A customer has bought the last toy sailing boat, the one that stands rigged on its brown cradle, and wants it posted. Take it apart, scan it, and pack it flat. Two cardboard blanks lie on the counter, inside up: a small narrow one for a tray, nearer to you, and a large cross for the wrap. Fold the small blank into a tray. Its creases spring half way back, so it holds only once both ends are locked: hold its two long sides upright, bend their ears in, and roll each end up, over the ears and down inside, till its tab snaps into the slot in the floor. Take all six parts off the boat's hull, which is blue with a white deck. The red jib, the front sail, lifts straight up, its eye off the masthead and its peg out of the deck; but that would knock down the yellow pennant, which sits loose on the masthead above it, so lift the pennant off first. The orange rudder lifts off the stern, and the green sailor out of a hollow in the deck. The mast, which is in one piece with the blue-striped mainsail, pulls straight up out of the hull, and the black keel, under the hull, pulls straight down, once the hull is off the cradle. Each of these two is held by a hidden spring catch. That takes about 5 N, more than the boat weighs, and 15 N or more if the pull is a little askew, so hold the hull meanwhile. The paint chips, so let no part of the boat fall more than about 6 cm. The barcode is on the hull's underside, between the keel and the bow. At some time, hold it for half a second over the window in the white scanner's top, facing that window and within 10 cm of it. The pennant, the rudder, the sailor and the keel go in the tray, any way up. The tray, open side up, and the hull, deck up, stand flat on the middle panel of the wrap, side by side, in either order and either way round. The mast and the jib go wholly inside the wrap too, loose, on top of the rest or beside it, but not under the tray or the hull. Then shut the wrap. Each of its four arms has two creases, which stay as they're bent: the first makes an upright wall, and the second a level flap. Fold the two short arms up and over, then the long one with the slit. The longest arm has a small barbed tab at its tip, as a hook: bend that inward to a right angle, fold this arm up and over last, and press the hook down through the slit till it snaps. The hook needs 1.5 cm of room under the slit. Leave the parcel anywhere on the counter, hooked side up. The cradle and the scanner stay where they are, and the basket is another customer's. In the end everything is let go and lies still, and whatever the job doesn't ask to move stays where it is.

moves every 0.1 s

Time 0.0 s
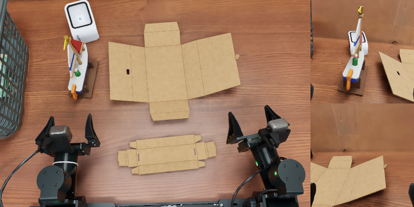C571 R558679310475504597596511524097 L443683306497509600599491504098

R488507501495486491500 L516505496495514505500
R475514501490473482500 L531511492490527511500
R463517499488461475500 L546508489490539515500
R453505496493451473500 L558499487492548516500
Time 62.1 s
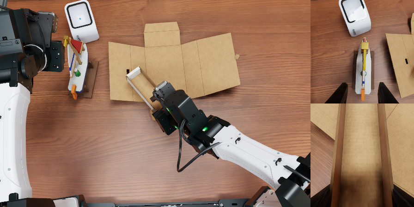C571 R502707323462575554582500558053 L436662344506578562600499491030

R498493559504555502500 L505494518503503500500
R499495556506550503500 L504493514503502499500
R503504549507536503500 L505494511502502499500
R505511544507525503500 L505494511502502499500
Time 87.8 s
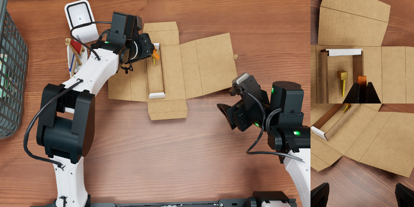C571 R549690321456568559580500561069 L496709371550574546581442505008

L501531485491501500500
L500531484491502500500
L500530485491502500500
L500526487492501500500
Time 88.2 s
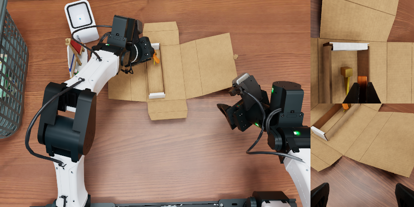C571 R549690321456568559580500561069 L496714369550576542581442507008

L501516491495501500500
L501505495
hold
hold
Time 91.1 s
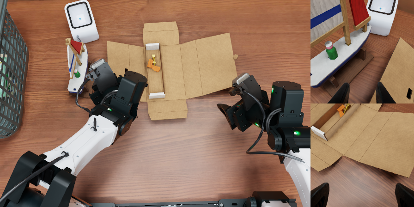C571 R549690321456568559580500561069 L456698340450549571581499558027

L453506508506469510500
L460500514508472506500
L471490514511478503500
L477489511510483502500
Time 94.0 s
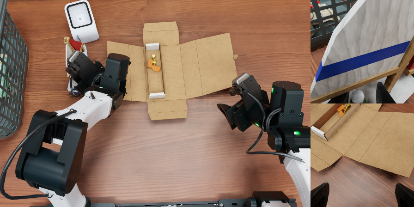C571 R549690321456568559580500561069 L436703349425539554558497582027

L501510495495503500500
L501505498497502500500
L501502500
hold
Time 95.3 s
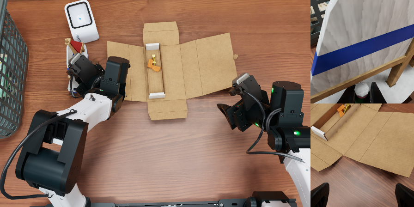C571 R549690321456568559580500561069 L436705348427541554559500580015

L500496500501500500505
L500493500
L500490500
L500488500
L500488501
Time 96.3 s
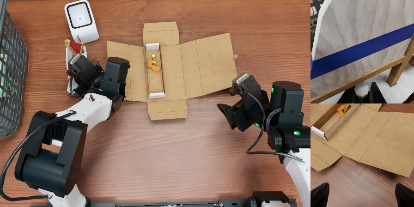C571 R549690321456568559580500561069 L436705347426542553559503580015

L501488504503500499500
L501489504503500499500
L501491504503500499500
L501495503
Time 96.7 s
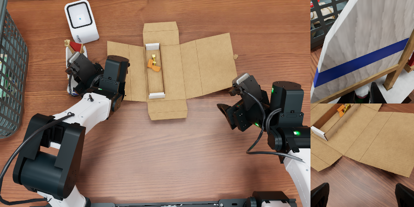C571 R549690321456568559580500561069 L436702347427541554560501580015

L501498502
L500499502
hold
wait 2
L507500496
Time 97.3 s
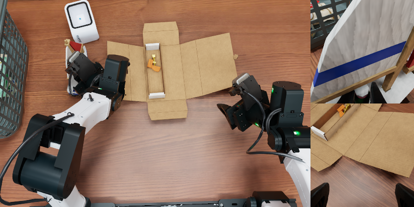C571 R549690321456568559580500561069 L436702347427541554559500580015

L513500492
L527494483500510499500
L542487478501521498500
L554492479489527494500
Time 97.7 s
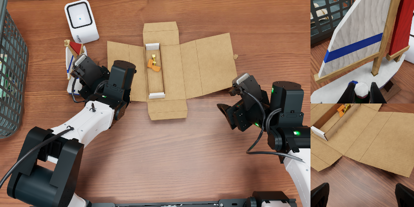C571 R549690321456568559580500561069 L444697343434542563568497573015

L560506485474528492500
L568516496465527487500
L576512506466526480500
L581515508465524477500
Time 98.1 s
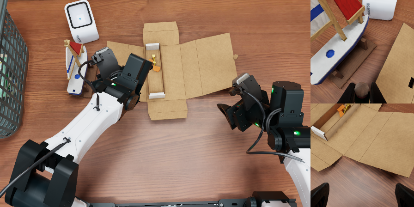C571 R549690321456568559580500561069 L462695342456569557585512551015

L582524503461524477500
L584527500459525477500
L585525498458525477500
L577526496462523479500
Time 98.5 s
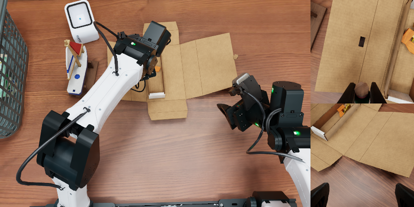C571 R549690321456568559580500561069 L484697344482594529596510528015

L569529495467521481500
L549536492477516486500
L534541491485511490500
L520544489489507495500
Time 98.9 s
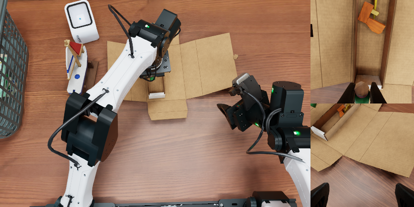C571 R549690321456568559580500561069 L496703346499599512599499514015

L513547489492505498500
L508553486491504501500
L504556483490504502500
L503549483491503502500
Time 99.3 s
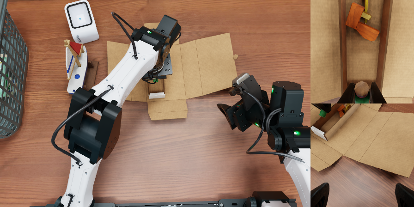C571 R549690321456568559580500561069 L498712347501599513599497513015

L503541482491503502500
L502532483492503502500
L503528484492503502500
L502527484492503503500
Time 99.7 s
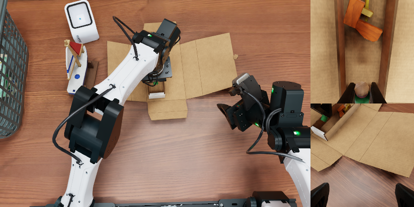C571 R549690321456568559580500561069 L498715347502599512599497512015

L503526485492502502500
L503526485492502502500
L503525485492502502500
L502521486493502502500
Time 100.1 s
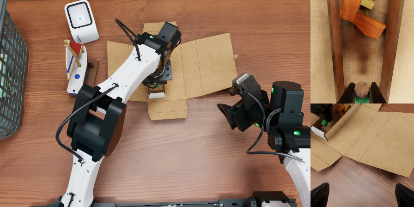C571 R549690321456568559580500561069 L499719345500600508599499512015

L501513490496502501500
L500505495
hold
L501498501
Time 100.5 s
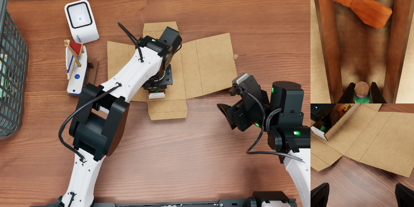C571 R549690321456568559580500561069 L499722343500600505599500510015

L501498501
L501498502
L501498501
L500498501
L500498501
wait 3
L500498501500500500514
L500498501500500500512
L500498501500500500507
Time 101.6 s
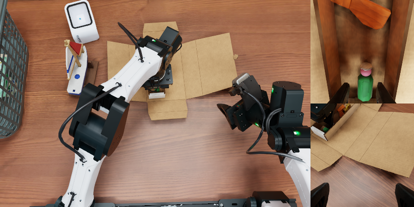C571 R549690321456568559580500561069 L499722343500600505599500510027

hold
hold
hold
L501486503
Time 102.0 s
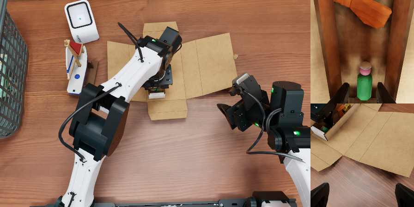C571 R549690321456568559580500561069 L498721342499600504600500510027

L503473506
L497458501504500499500
L489450494507500498500
L464454486518503499511
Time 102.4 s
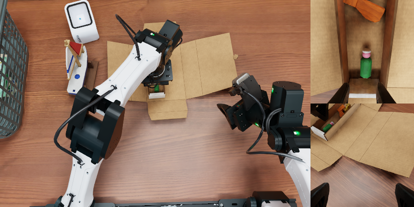C571 R549690321456568559580500561069 L498711341501600507600499509029

L443456483530505499511
L425465480538507501516
L411473480539506505511
L408481477538507508516
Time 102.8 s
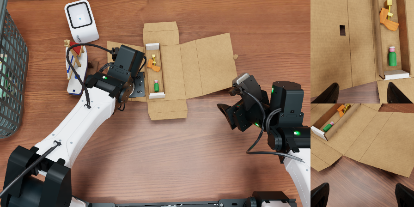C571 R549690321456568559580500561069 L478699336509586550599489500050

L411486476537508510511
L421493480530508510510
L432501485522509509506
L449513496511509506500
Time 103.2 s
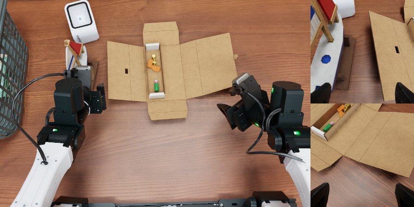C571 R549690321456568559580500561069 L450694332504563578600497497063

L460521502504509504500
L471521507500509502500
L476523506498508501500
L484517504499506500500
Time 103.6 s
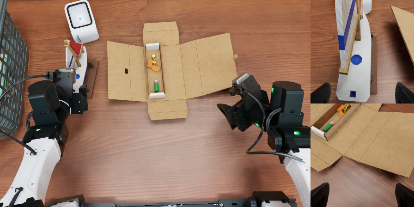C571 R549690321456568559580500561069 L438700334506563578600500493063

L489509504501505500500
L495503503501504500500
L498501501
L498498502
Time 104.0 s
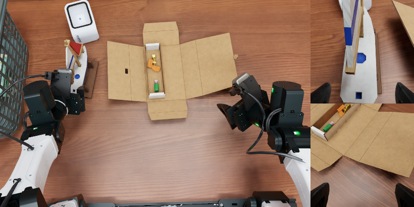C571 R549690321456568559580500561069 L437702335508563577599500489063

L497498502
L497498502
L496498502
L497498502
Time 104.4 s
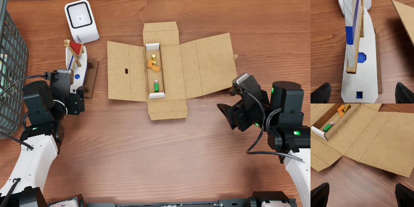C571 R549690321456568559580500561069 L436702335509563577599500489063

L498498502
L499497502
L499497502
L499498502
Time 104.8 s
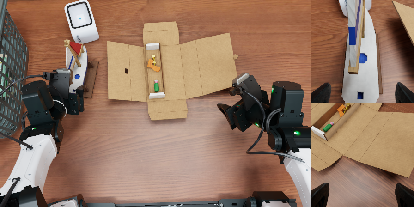C571 R549690321456568559580500561069 L436702335509562578599499489063

L499498501
hold
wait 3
L500506504507500499500
L500513507514501498500
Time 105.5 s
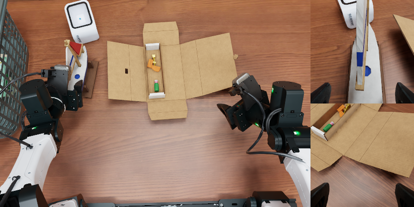C571 R549690321456568559580500561069 L435698340508552585599503489063

L502529500509501496500
L506544491500502495500
L508535493498501495500
L508527496496501496500
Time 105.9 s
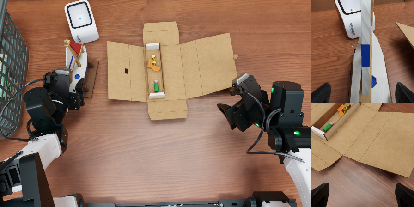C571 R549690321456568559580500561069 L434704342509544589599503488063

L508524496495500496500
L508521499496500497500
L506515498496500497500
L506513496496500497500
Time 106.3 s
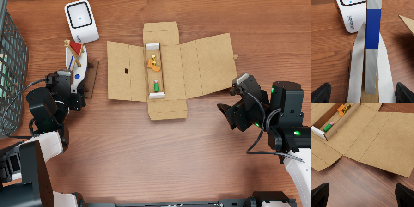C571 R549690321456568559580500561069 L434708343510545589599502488063

L506508496497500498500
L506507496497500498500
L506507496498500498500
L506507496498500498500
L505507496
L503506496
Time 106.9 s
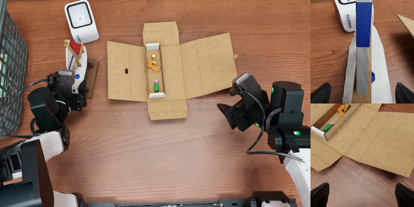C571 R549690321456568559580500561069 L435709343511546588599500488063

L502505496
L501505496
L500504497
L499503498
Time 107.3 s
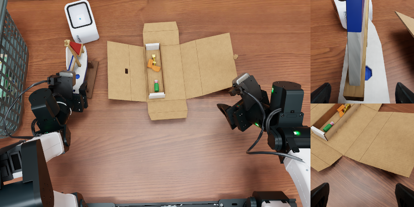C571 R549690321456568559580500561069 L436710342511546588599499488063

hold
hold
hold
hold
L500500500500500500467
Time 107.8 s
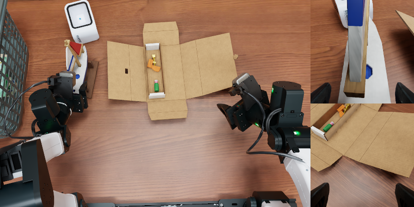C571 R549690321456568559580500561069 L436710342511547588599499488055

L500500500500500500467
L500500500500500500484
L499500500500500500487
L499500500500500500486
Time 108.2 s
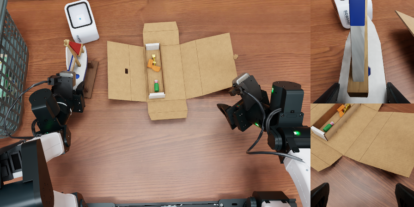C571 R549690321456568559580500561069 L436710342511547588599499488044

L499500500500500500486
L499494501
L500488503
L500479505
L500472507
L500465510
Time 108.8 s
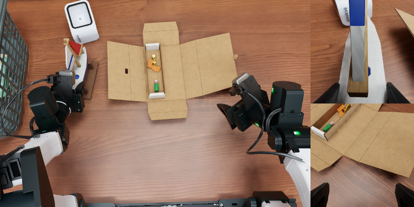C571 R549690321456568559580500561069 L436709341511551585599498488044

L500459513504500501490
L500461514507500501490
L500463515509500502490
L500468514509500501490
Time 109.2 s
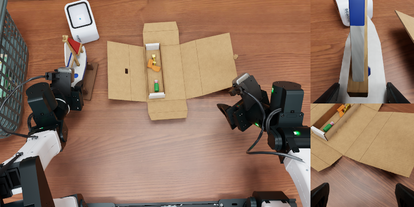C571 R549690321456568559580500561069 L436707341511553584599497489044

L500470513508501501490
L500470513508501501490
L500470513509501501490
L501474511508501501490
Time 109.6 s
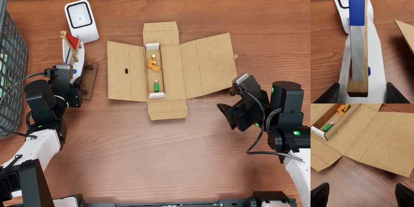C571 R549690321456568559580500561069 L436702343510550586599499489044

L502484506505501500490
L502493503
L501497501
L501498501
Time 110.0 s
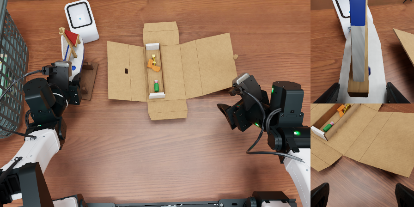C571 R549690321456568559580500561069 L436700344510548587599499489044

L501498501
hold
hold
hold
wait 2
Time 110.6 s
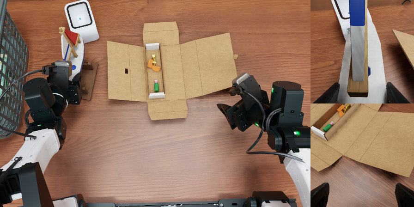C571 R549690321456568559580500561069 L436699344511547588599499488044

hold
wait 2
L500489517505497502490
L500477534510494503490
L498477547512490503490
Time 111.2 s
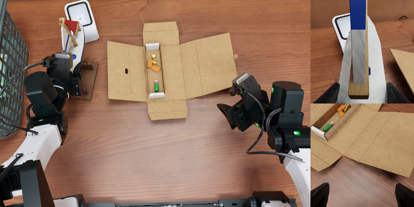C571 R549690321456568559580500561069 L438690352510536593599503488044

L493490547509487503490
L491510546506485502490
L489520547506485503490
L489526542505486502490
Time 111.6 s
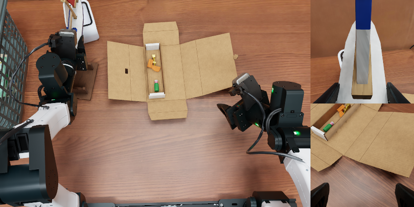C571 R549690321456568559580500561069 L439686370502520598600507497044

L489529536503487502490
L489526525501489502490
L490521517500490502490
L491518508498492501490
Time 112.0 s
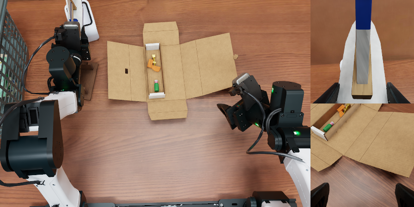C571 R549690321456568559580500561069 L438689378495514599600508504044

L492517503497494501490
L493517500496495501490
L494517500496495500490
L494517500496496500490
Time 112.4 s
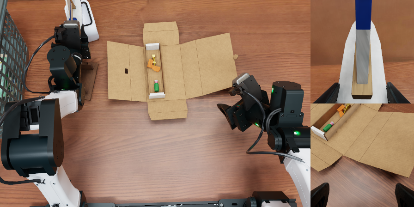C571 R549690321456568559580500561069 L437689379493514599599508506044

L495517500496496500490
L495515499496497500490
L497510499498498500490
L498505499
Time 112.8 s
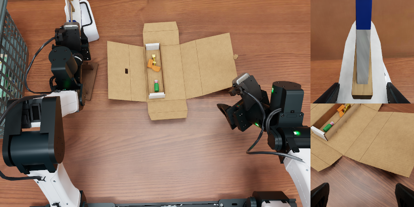C571 R549690321456568559580500561069 L436693379490516598599509508044

L499504499
hold
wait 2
R481498498502497502500 L501492477498501499490
R463496496503493504500 L502483455497502498490
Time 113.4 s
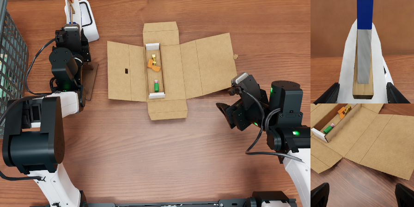C571 R546689321454566559578498563069 L436695376490520598599508508044

R450496493503492505500 L510478436493511493490
R449499490502493506500 L517468433492518488490
R451499491501495506500 L525470432491526483490
R453500491501496506500 L530476431489529480490
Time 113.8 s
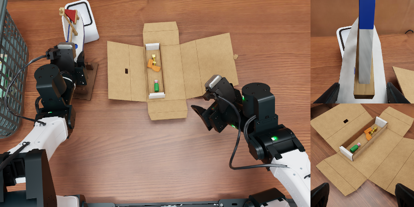C571 R527685320442558557569498572069 L440689354507535593600497494044

R453501493500496505500 L535482429487532479490
R454505493499496505500 L539483428487534478490
R454505494499496504500 L538482434490533479490
R453502494500496504500 L537482440493531480490
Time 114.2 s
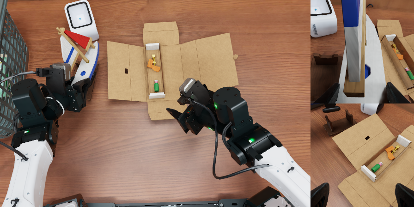C571 R510684317433552553562500579069 L448688332539549578592469474044

R452500494501495504500 L530481456498526485490
R451495496503495505500 L523478469503521489490
R450489498504495506500 L515477484507514494490
R449487499505495507500 L509478492508510497490
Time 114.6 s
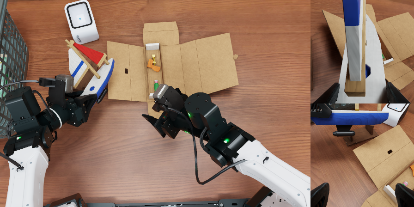C571 R493684314425547547553500585069 L454687323555549568583458463044

R452489501504496506500 L506481496508507498490
R456493503503497504500 L504483496506506498490
R463498508502499503500 L503485496506505498490
R468500511502500503500 L503485497506504498490
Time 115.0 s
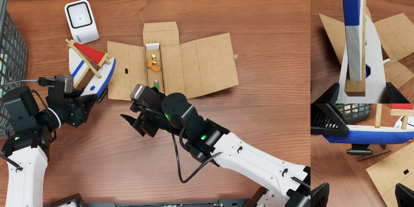C571 R479684315421543544549499587069 L454685322558546567581458459044

R473503513 L503488497505504499490
R474504513 L503491498503503499490
R479502511 L501496499
R483499508
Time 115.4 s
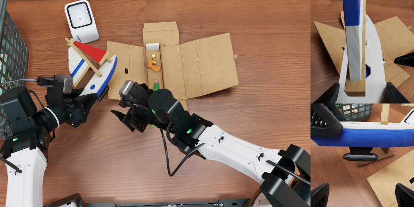C571 R473688319421543544549499587069 L455682322560543567579459455044

R489496505
R492494503
R493493502
R493494502
R494494502
